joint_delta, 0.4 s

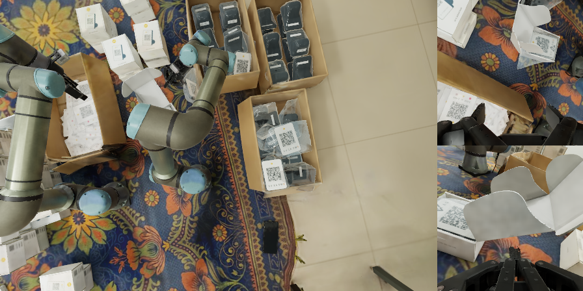R joints 63 -65 94 -75 -59 12, 505 -184 138, -30 73 -61, 82 53 23, 2. L joints 69 -87 81 -74 -104 -142, 457 126 364, -27 -16 -95, -80 -52 31, 88. Camera 68 -365 1240, 7 -1 -100, -21 -98 0

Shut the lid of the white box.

R524526485515505635499 L500500500500500500499
